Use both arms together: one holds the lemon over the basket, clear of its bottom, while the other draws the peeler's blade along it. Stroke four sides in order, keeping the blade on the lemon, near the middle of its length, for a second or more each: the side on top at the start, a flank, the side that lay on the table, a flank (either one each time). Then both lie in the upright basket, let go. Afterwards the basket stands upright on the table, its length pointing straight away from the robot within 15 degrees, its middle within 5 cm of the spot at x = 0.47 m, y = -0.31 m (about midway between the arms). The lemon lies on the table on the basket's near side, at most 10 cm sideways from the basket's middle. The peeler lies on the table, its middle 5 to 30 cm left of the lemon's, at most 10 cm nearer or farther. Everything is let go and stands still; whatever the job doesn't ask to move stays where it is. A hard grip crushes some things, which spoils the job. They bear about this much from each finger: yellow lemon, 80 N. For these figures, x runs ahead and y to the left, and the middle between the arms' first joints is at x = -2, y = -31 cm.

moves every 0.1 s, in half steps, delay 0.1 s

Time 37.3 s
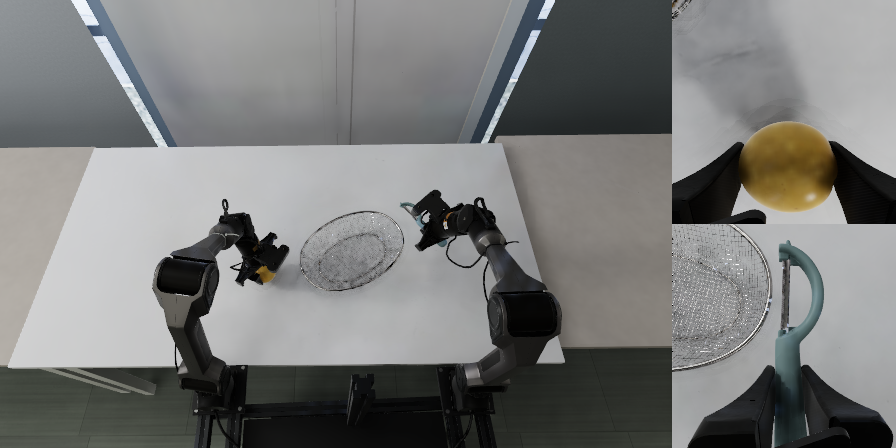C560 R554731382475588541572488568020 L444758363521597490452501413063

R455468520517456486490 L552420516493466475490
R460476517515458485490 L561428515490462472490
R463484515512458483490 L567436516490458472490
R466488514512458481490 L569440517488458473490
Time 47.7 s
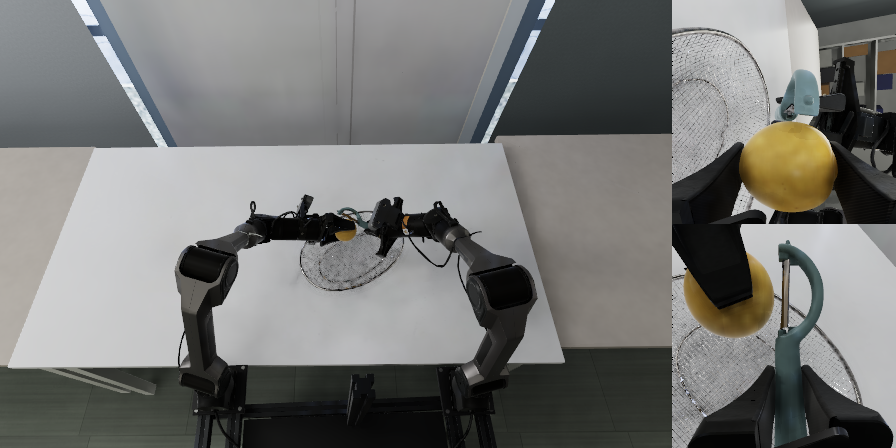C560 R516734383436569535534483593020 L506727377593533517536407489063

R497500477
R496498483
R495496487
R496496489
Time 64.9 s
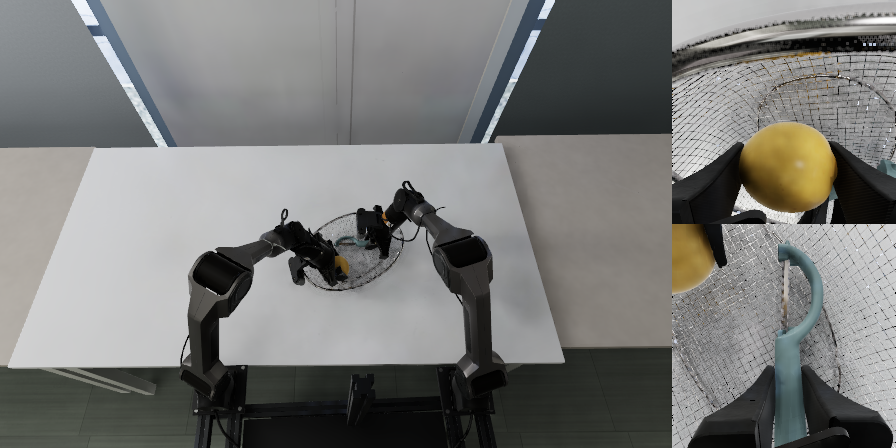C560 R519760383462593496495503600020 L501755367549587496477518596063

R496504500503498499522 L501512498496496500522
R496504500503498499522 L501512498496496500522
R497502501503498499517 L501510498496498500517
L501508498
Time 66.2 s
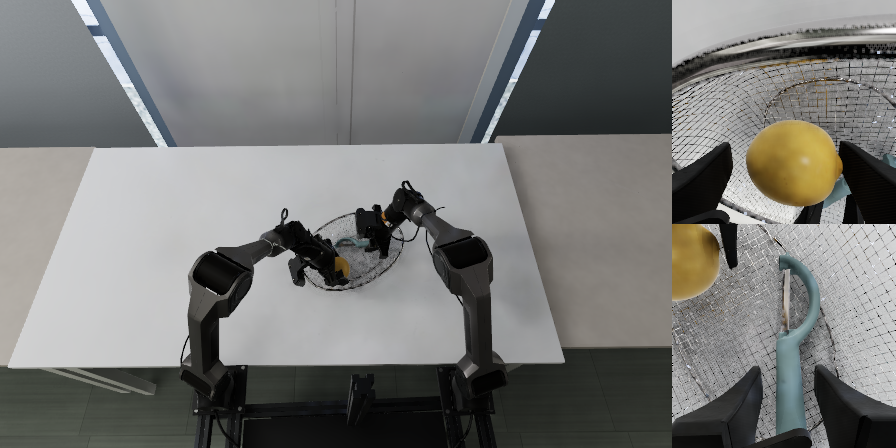C560 R518758383463593497494501600040 L501754365549587493475521595083

R499436482493516497500 L477428512517512501500
R489436465486526496500 L471422518527522503500
R479448447483532495500 L466426524534530506500
R473460436479534493500 L462434527540534509500
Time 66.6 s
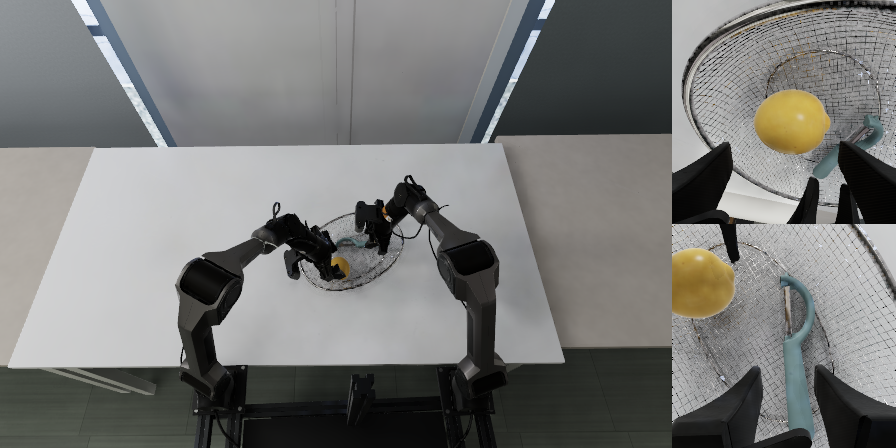C560 R517749381463593497504504600040 L498744367549587497482514597083

R471472431481534494500 L461444531539536510487
R471474431483534493500 L459452535539536510487
R468470434493530491500 L454462546538538514481
R463466438500526489500 L451468553537538516486
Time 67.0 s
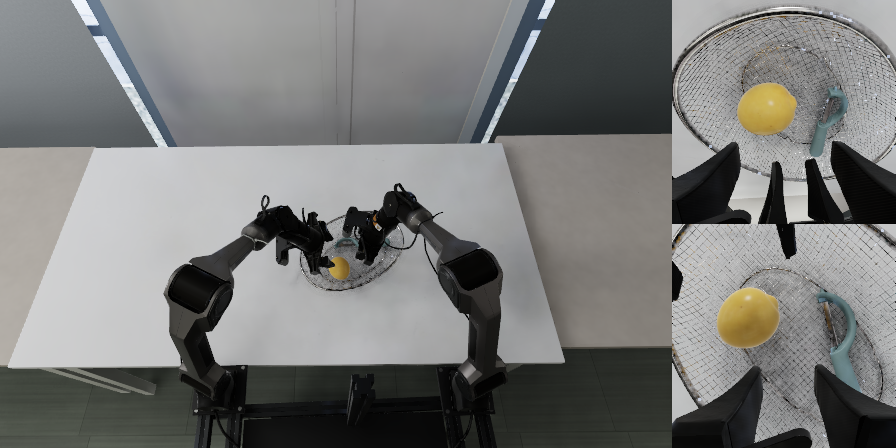C560 R511744369466594494521514597040 L494737371545589505500494600068

R458466445508518486505 L449478558533540519481
R455468448513512484505 L449490558529540519487
R454478450516506479500 L454498550525542522494
R456484450517502475500 L462502542524542521500
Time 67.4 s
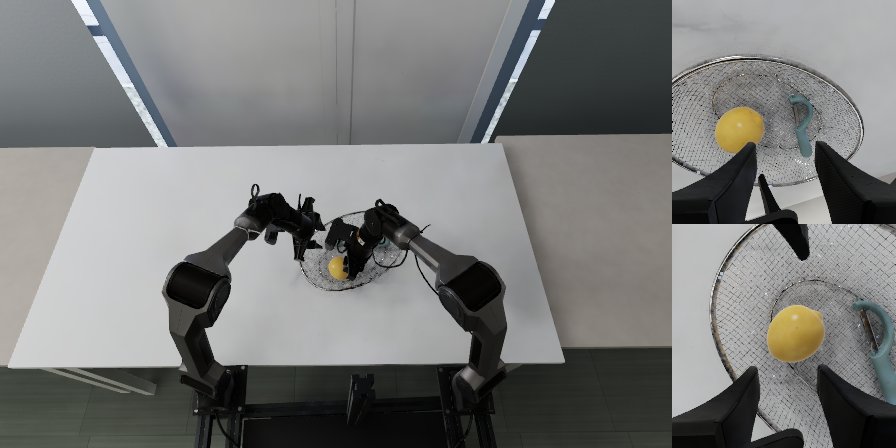C560 R503740359472596498529511595045 L488733378541591511519480596046

R458490456518500473500 L470498533524544521500
R459486463521498472500 L475496526524542521500
R475486478515500480500 L481496518517530516500
R479488482515502480500 L484494517515526515500
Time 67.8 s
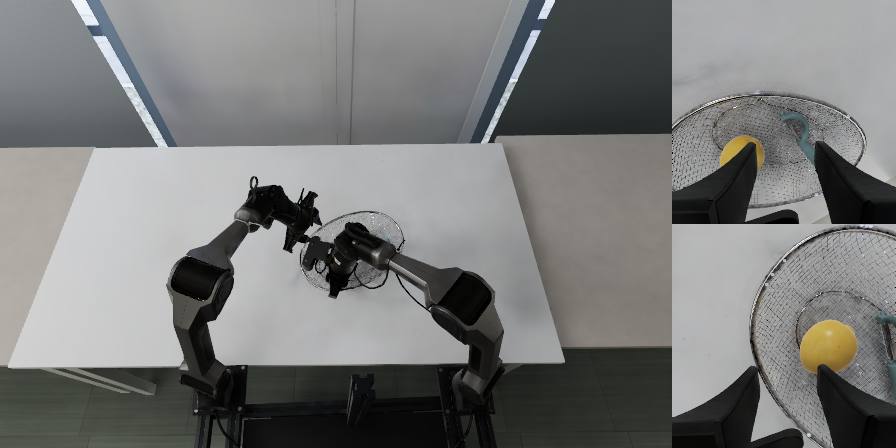C560 R494739350487599508527495596045 L484734383534593513545471585046

R482490486516504483500 L487494516514526513500
R480490485516504483500 L487494516516526513500
R483490488514504487500 L487496514512520512500
R486490492513504490500 L488496512510516511500
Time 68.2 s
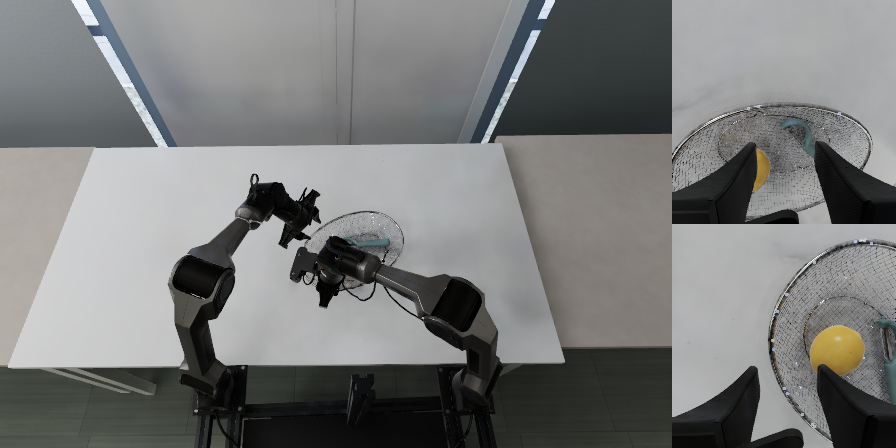C560 R491739346495599515525487596045 L483733384531594515555469577046

R490488498512506492500 L489496510509514508500
R491486500511504494500 L491496511508514508500
R492488499511504494500 L491494511508514508500
R490488498511504494500 L491494511508514508500
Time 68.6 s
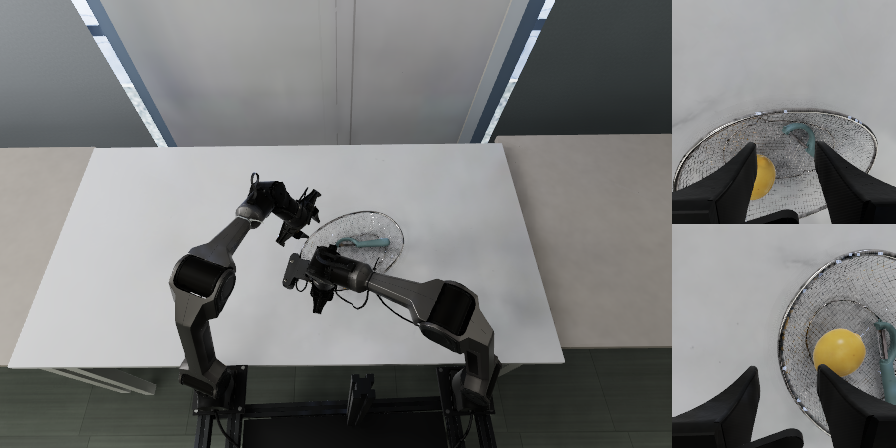C560 R488738344499598521525480595045 L482734385529594516562469572046

R490488498511504494500 L490494509509514508500
R493488501509504495500 L492496509508510508500
R498490506506504496500 L492496508507508505500
R501492507505504498500 L495494507505506504500
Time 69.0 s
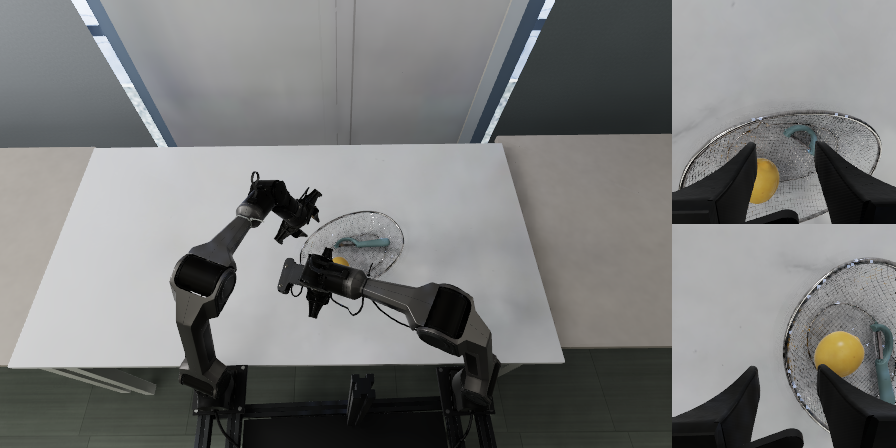C560 R486738342501597525524475594045 L482734386528595517566469568046

R503492508 L496494505503504503500
R503494508 L496496505
R503494508 L496496505
R502494505 L496496505
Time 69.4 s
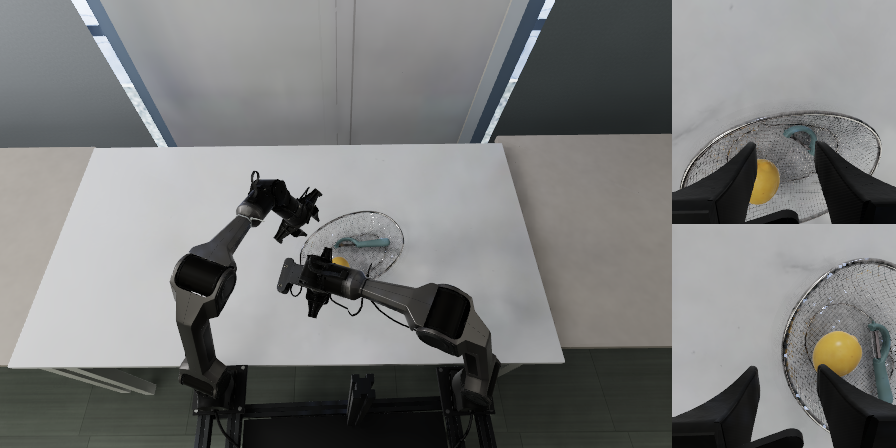C560 R486737343502596526525474593045 L482733386527595517567469567046

R503496503 L497498503
R501498503
hold
hold
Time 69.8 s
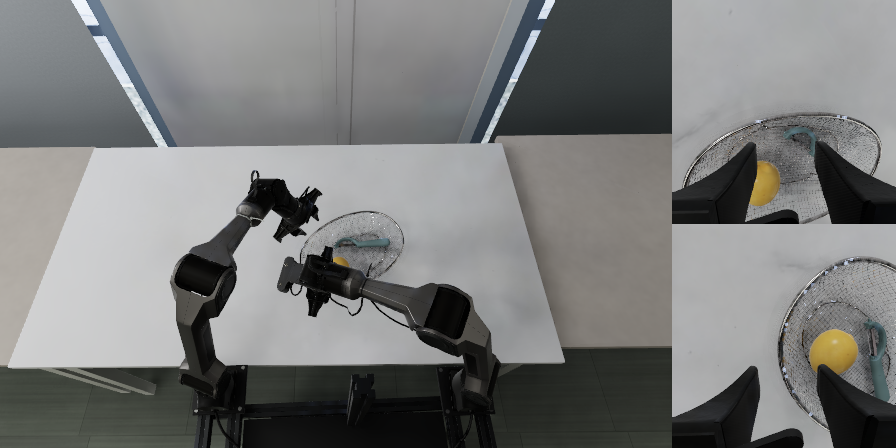C560 R486737343503596527525473593045 L481733386527595517568469566046

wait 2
R498514504
R497528507
R496552514
R498570519
R498572519
R499564517
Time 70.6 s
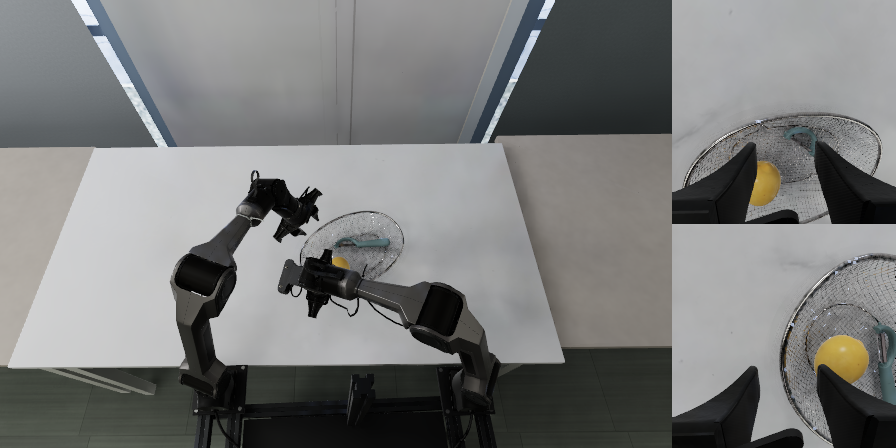C560 R486743344504596527525473593045 L481733386527595517568469566046

R500548515
R500536511
R501522507499500502495
R500514504499500502495
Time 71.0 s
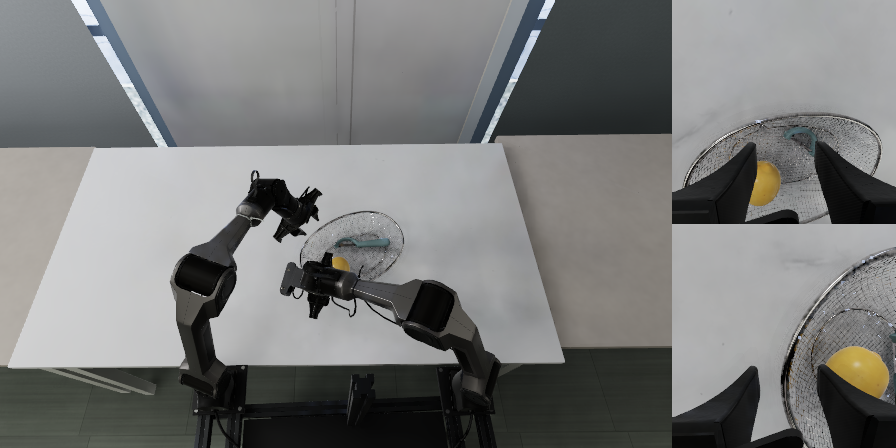C560 R486751346504596527525473593044 L481733386527595517568469566046

R503508503499500502490
R501508503499500502490
R501508503499500502490
R501508503499500502490
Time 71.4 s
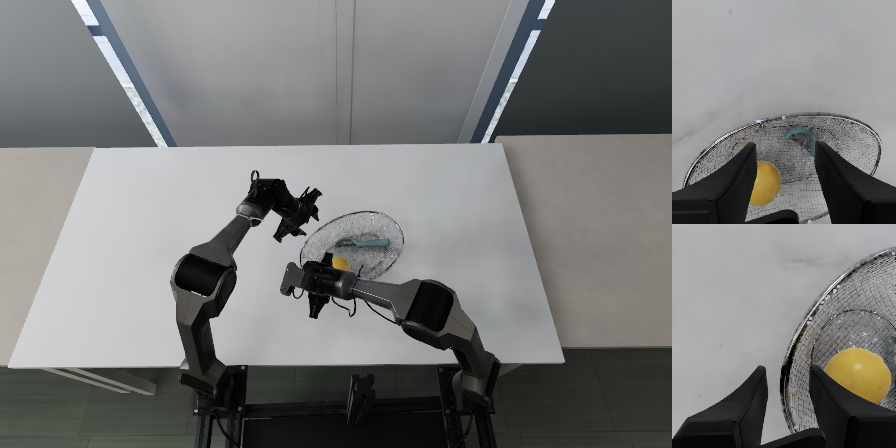C560 R486752347504596527526473593031 L481733386527595517568469566046

R502508501499500502490
R500506500499500502490
R500502500499500502490
R498500499500500500491
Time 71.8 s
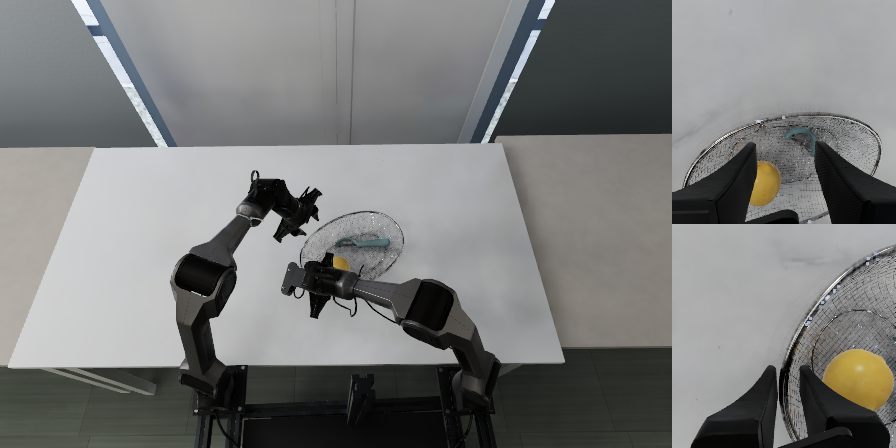C560 R486753347503596527526473593016 L481733386527595517568469566046

R504498502500494500493
R507496503500486500494
R514494508500474500495
R518496508498464499495
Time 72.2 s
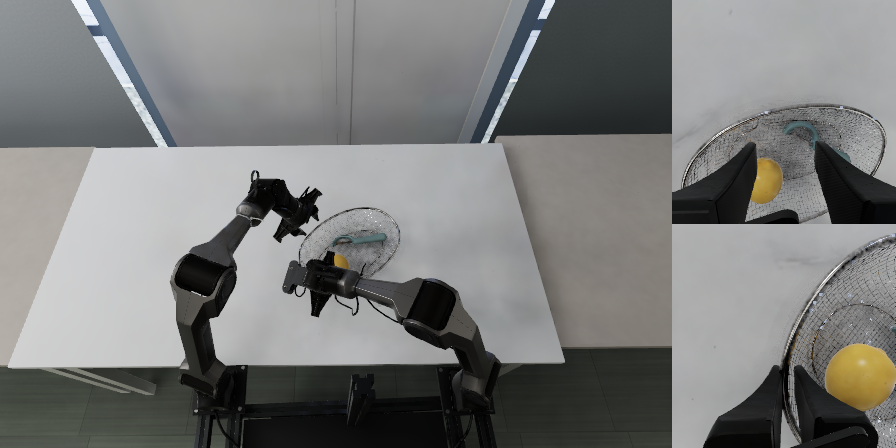C560 R487752348502596527524473593010 L481733386527595517568469566046

R525498513498458499495
R527500518498452499495
R530504522498450499505
R532506521496448498500
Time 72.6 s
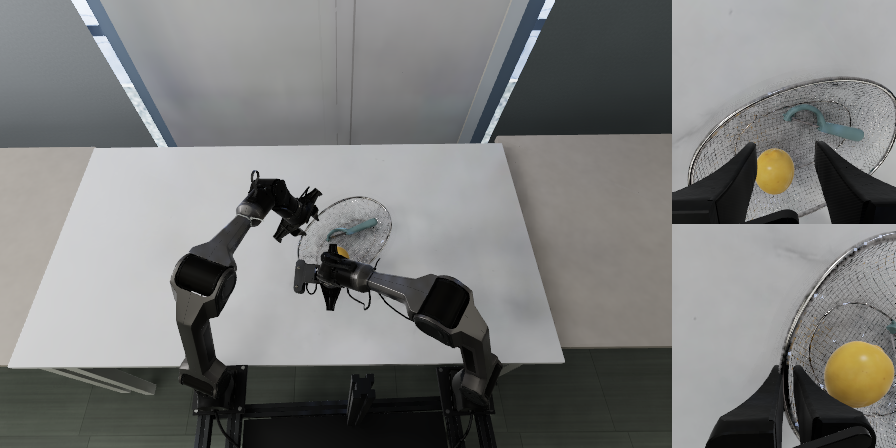C560 R492751353496596528503472596009 L481733386527595517568469566046

R536508522496448498500
R536506527496448498500
R539504532496448498500
R540504535496448498500
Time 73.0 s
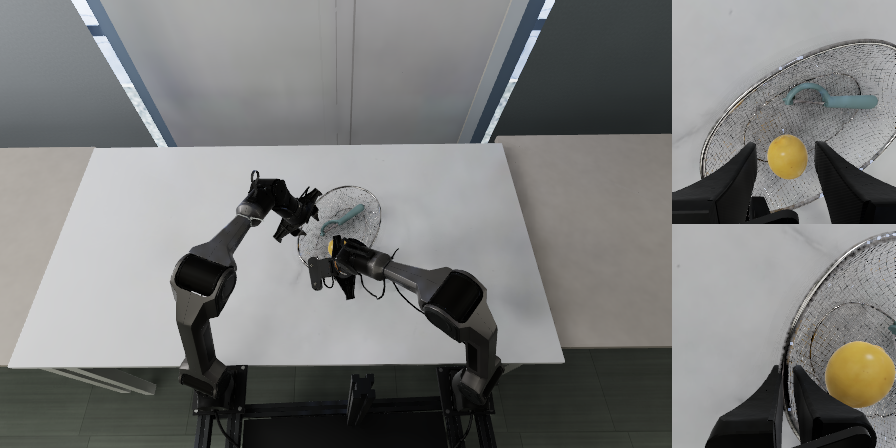C560 R498751359488596525477472593009 L481733386527595517568469566046

R541506537496448498500
R539506536494450498500
R523506523494464498500
R515508520494470498500
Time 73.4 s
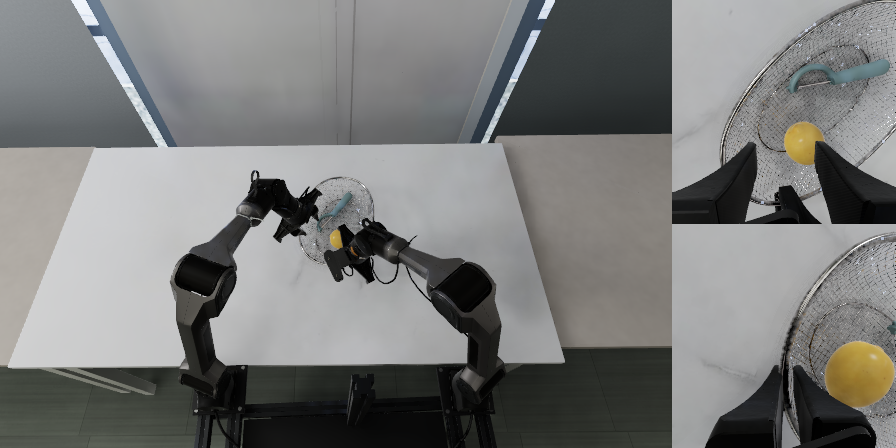C560 R505751366482596522455472585009 L481733386527595517568469566046

R514508517494472498500
R517508516495472496500
R517508512493476495500
R512508503493482497500
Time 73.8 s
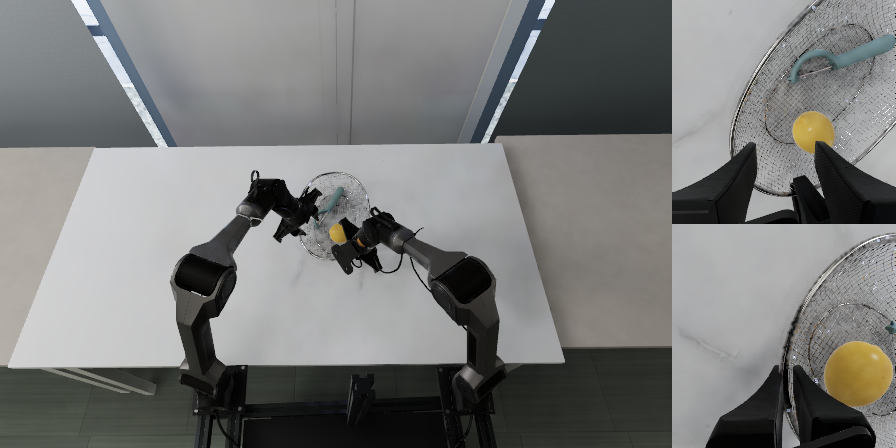C560 R508751372478595520443471577008 L481733386527595517568469566046

R509510500493486497500
R509512500491486496500
R509510500491486496500
R509512500491486496500
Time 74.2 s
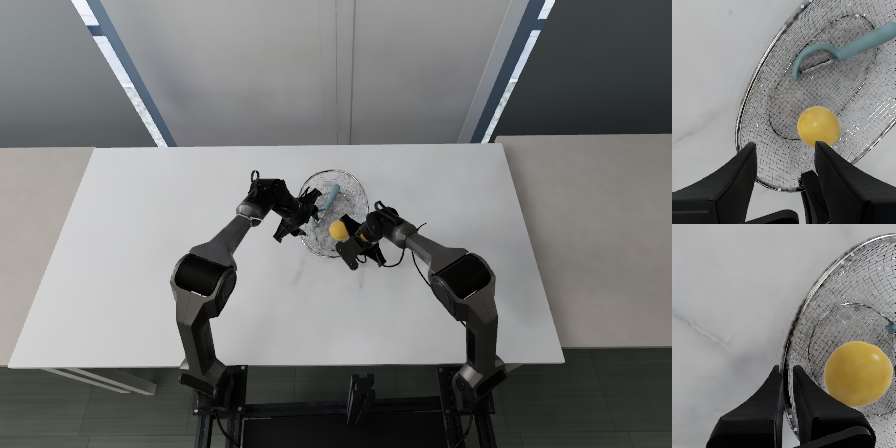C560 R509751376476595518437470572008 L481733386527595517568469566046

R510514498491486496500
R507514494491490496500
R506512487491492496500
R505512485491496496500
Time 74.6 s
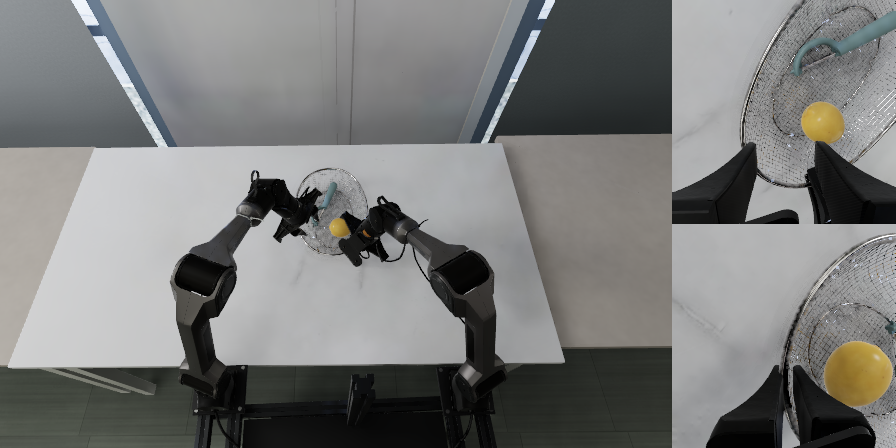C560 R510751378475595518433470568008 L481733386527595517568469566046

R503512482491496496500
R503512482491496496500
R503512482491496496500
R503512482491496496500
R503512484491496496500
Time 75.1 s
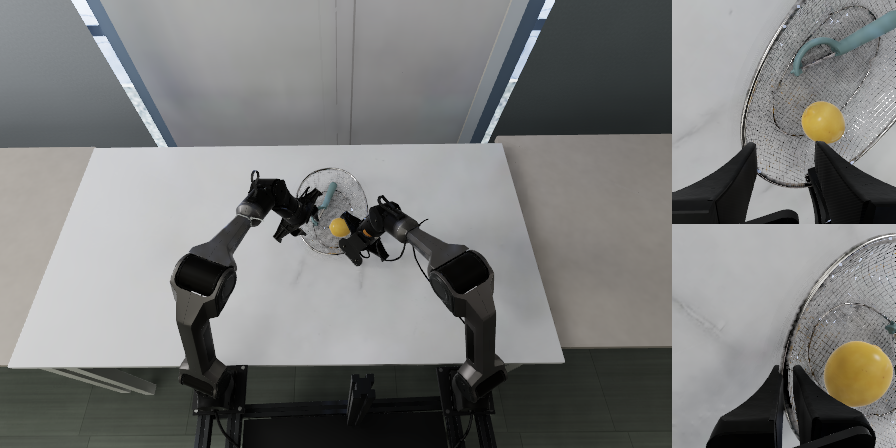C560 R510751378475595517433470568008 L481733386527595517568469566046

R503512484493496497500
R504510486494498498500
R503508488
R502508490
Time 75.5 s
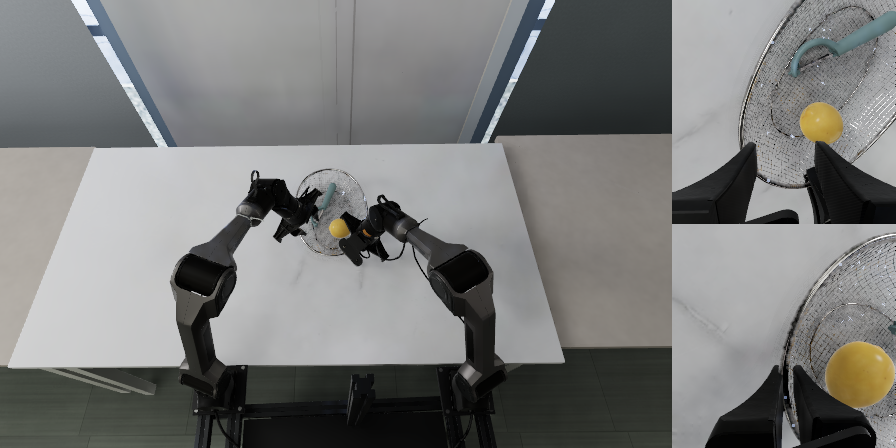C560 R511751378475596515432472568009 L481733386527595517568469566046

R504508491
R505506493
R505506493
R502504494
R502504496
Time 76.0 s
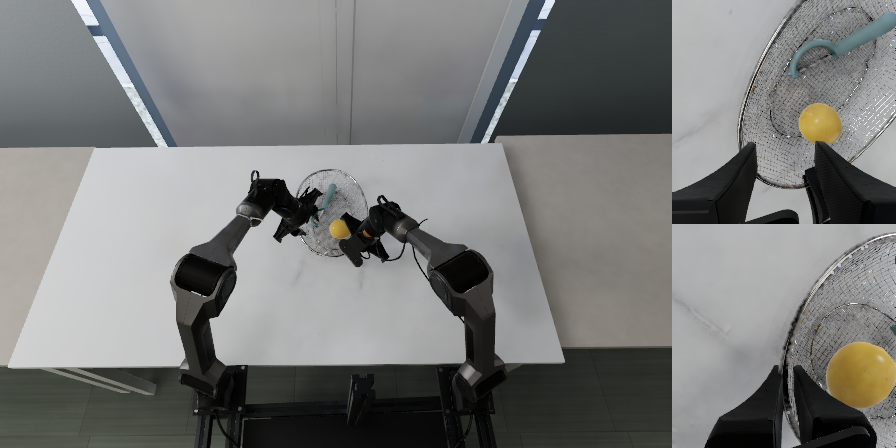C560 R511752377475596514432472568009 L481733386527595517568469566046

hold
hold
hold
R502500501499500497533
R502500501498500499533
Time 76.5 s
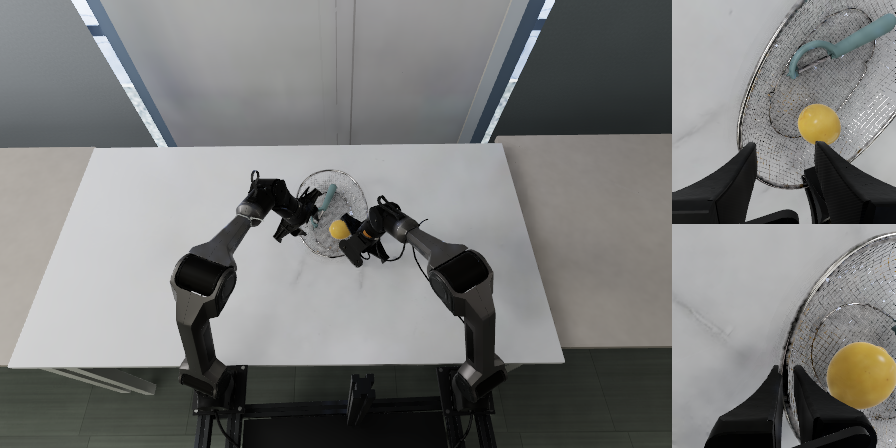C560 R511753376476596512432474569015 L481733386527595517568469566046

R496490514506500502521
R488476528512502507500
R487476529514502508500
R489478526512502507500
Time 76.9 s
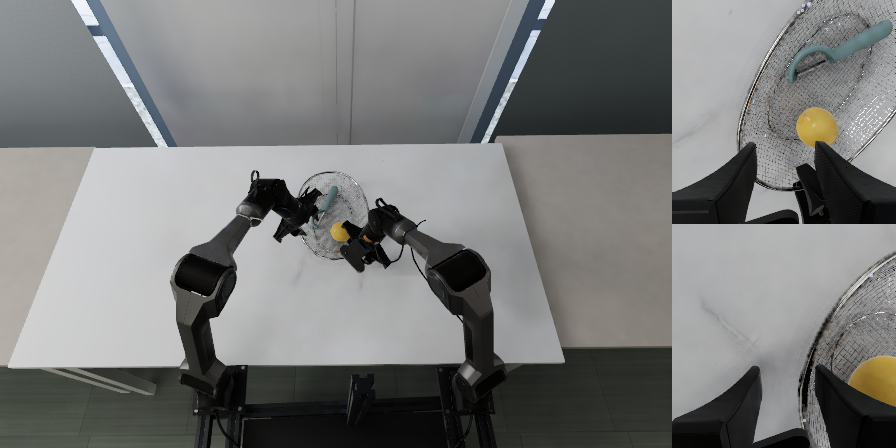C560 R513756372480598507430481569041 L481733386527595517568469566046

R490478524510502507500
R494472519508502506500
R497470512506502502500
R503466503
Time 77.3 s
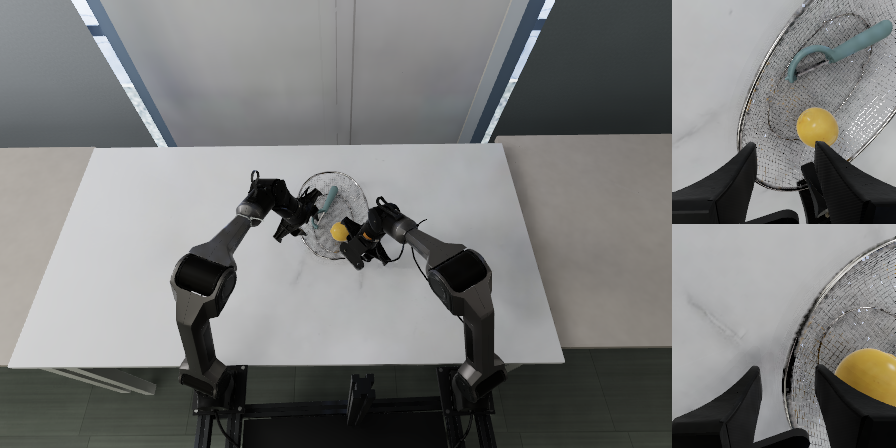C560 R512753375477597511431476568041 L481733386527595517568469566046

R506462496
R509456493497504501500 L501504513504510502500
R512452492496506500500 L501508527506520501500
R508456497491520505500 L502512536508526501500
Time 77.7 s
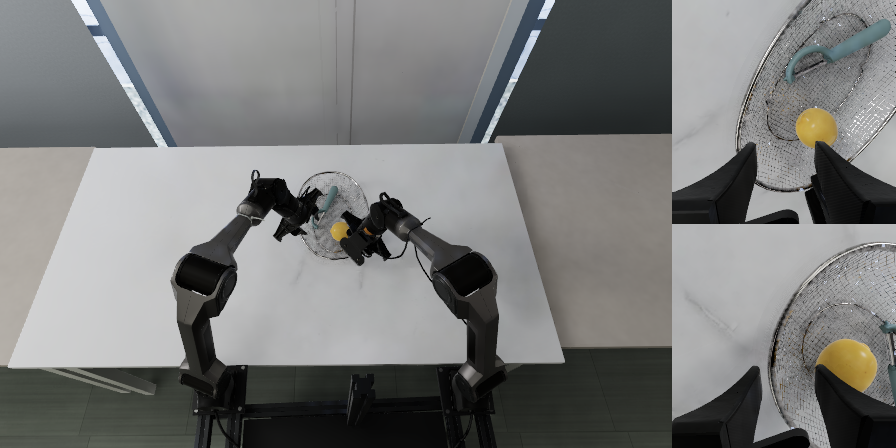C560 R511747376476596513431473568041 L482733387527595518571468563046

R503462499488532508500 L499516539508528501500
R499476502484542511500 L499512532506524501500
R496486505482546512500 L501510527504520500500
R493490506482548512512 L503508523504518500500
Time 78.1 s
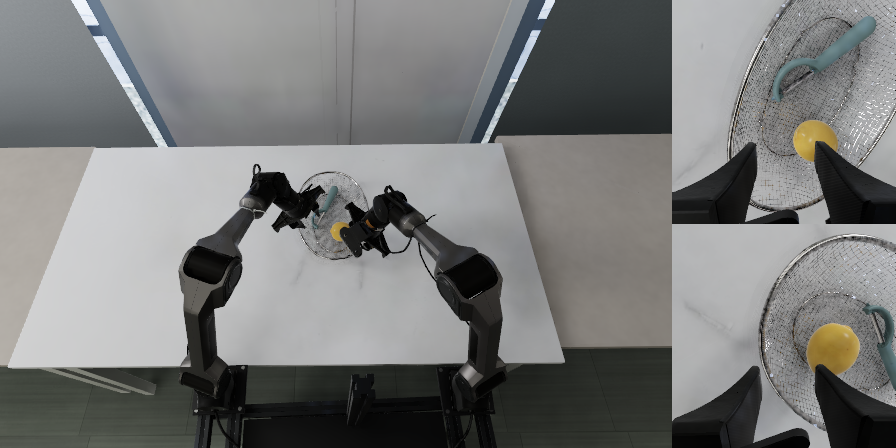C560 R511741377474596514444473578041 L481736393528594518580467550046

R491494505481548514512 L504506521506518501500
R489502504481548514515 L506506522506522501500
R492506503479548513510 L508506523508524501500
R491506505480548511514 L509508524509526504500
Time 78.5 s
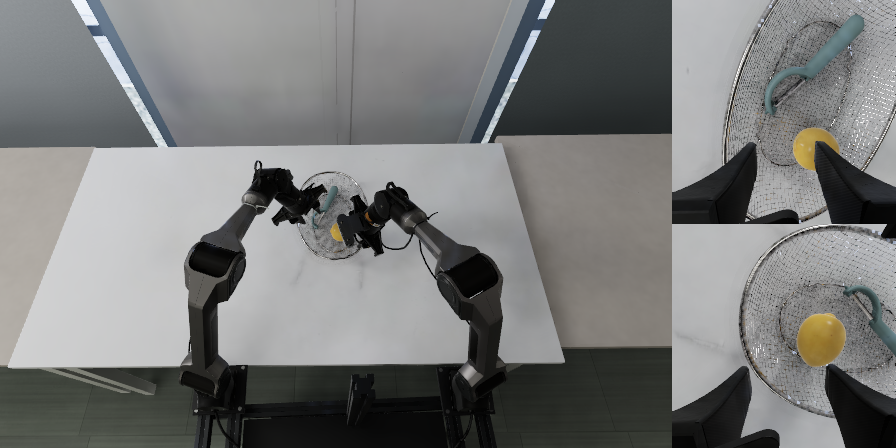C560 R510738379471595515468476592060 L482738397528594518586467539046

R493504506482548512510 L509508524511528505500
R493502506483548510514 L510508526510532507500
R495504507483548510510 L510510526512536507500
R493502510484550511516 L510512526515538511500
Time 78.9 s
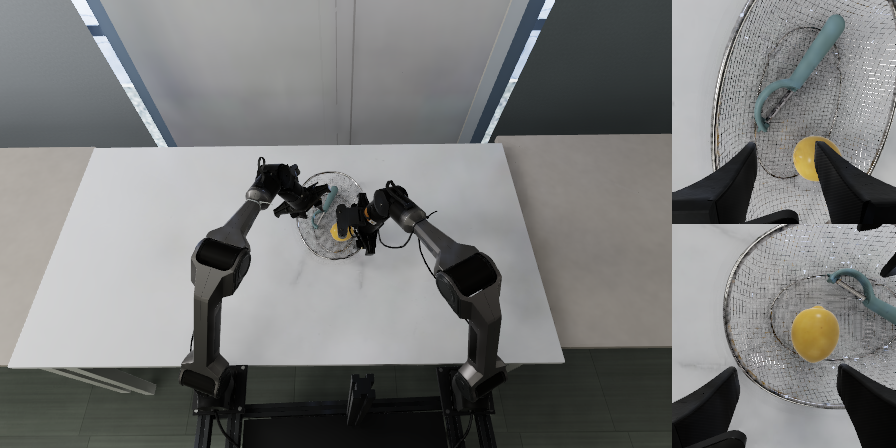C560 R508738380470594515494482598078 L483740401529594519592467522046

R493504510486550512512 L511512524515540511500
R493504512489550510510 L510512526516540513500
R489504515490548509505 L513512525516540513500
R486504518492548509500 L516512524517540516500
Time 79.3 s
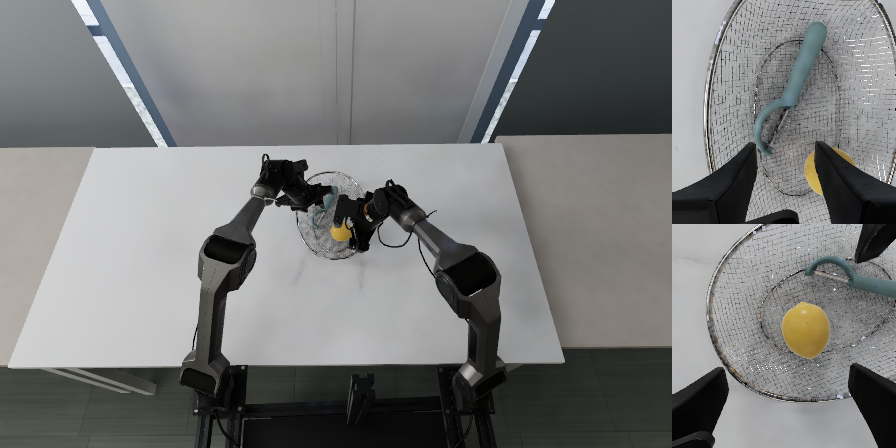C560 R507737382469594517518488598093 L483742405528594520596471502046

R483506519492546508500 L515512522517538516500
R487506516496534505500 L512508514512526512500
R485506515496530505500 L510506513510522511500
R485508515498526504500 L507504514510520511500
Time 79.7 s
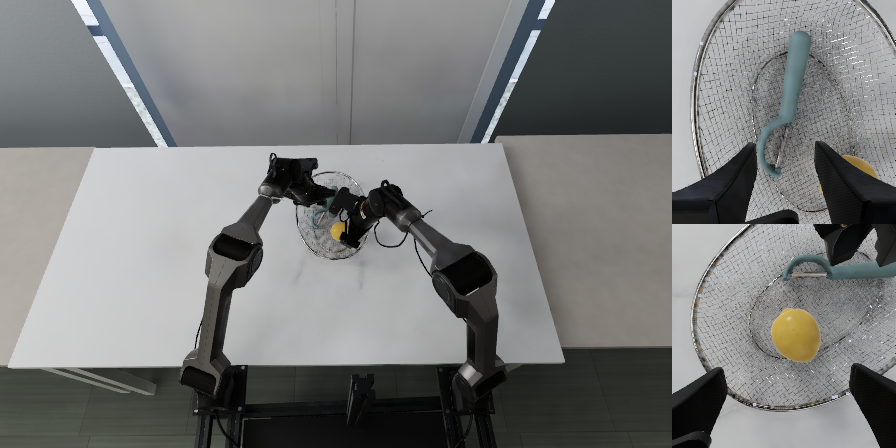C560 R505736385470593521544494589095 L484745409525594523596480479046

R485508515498528506500 L509502515512520512500
R486508512498522504500 L507502509509516510500
R486506512498522504500 L509502510509516510500
R484506513498522504500 L509502510509516510500
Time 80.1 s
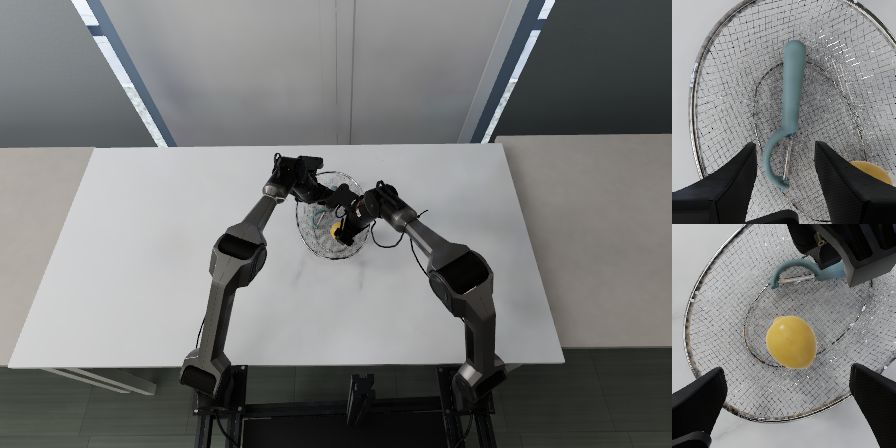C560 R503737387471593524556496583095 L485746411522594526594487468046

R483506514498522504500 L509502510510518511500
R489506510498516504500 L508502506506512507500
R493506506499508502500 L506500502503506503500
R494506504 L504498500
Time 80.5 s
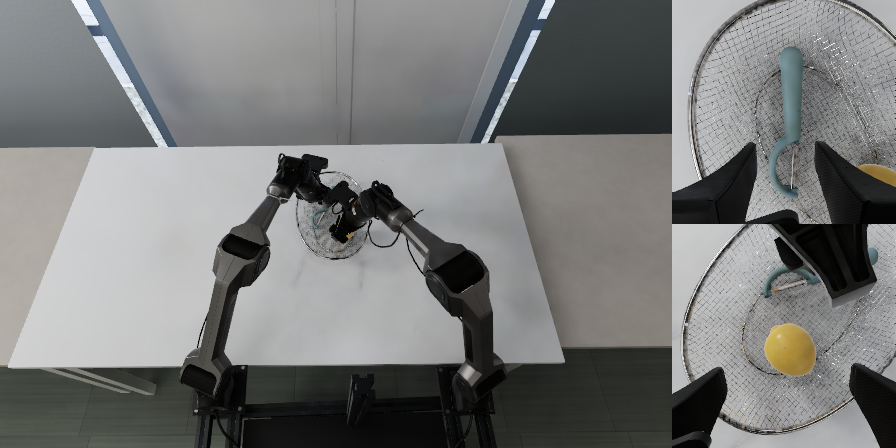C560 R501737388472592526564498577095 L485747413520594528592493461046

R496506505 L504498500
R497506503 L504498500
R497508503 L505498498
R497506503 L503498497
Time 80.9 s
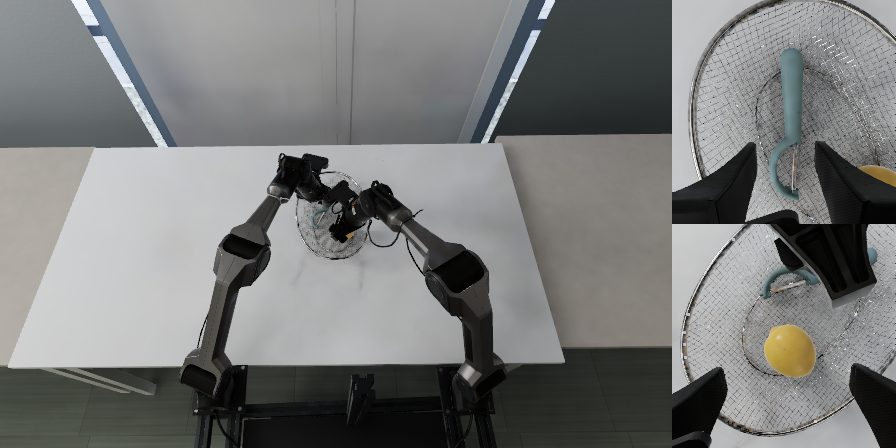C560 R501737389472592526565498576095 L485747413519594529591493460046

R497504501 L503498499
hold
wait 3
R498512504503502499494 L505504504503498499500
R497524507503502499494 L509510508503496497500
